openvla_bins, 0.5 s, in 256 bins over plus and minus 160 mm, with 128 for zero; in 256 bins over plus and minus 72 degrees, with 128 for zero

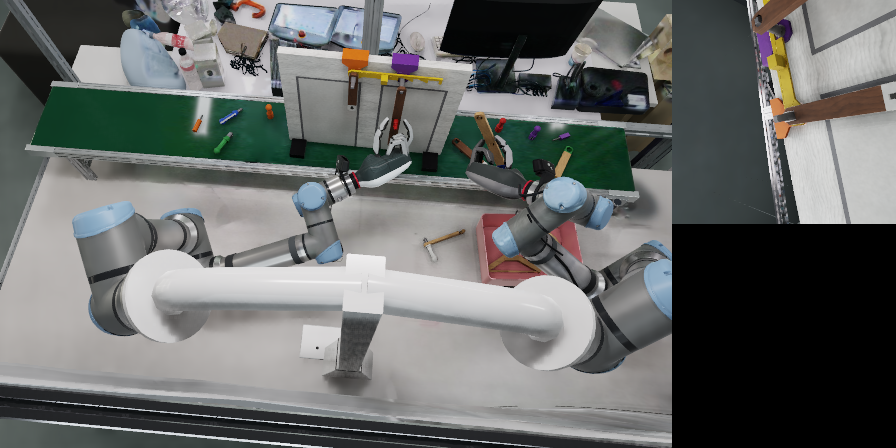R 429 -232 1342, 24 -77 59, -87 11 49, 25, tips -36 109 199, -34 150 201, -24 122 123, -46 121 109, -64 115 91. L 175 -298 1406, 12 -97 23, 99 11 -4, 39, tips 40 103 198, 36 157 199, 26 121 119, 47 120 105, 66 113 87. Camera 1623, 0 -40 -92

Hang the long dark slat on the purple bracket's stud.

128 128 128 128 128 128 0 128 128 128 128 128 128 128 128 128 128 128 128 128 128 128 125 134 89 138 129 128 127 128 128 128 128 128 128 128 128 128 128 128 128 128 128 128
